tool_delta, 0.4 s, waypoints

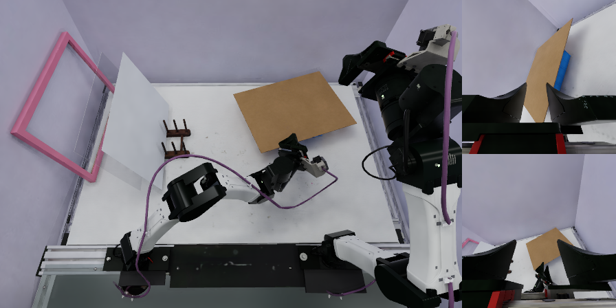R 286 405 454, 4 -2 100, 95 30 -4, 93. L 223 794 516, 60 -1 80, 44 84 -32, 44. Camera 946, 0 86 51, 100 0 0

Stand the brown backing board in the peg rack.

R500500500 L466575547499501565501
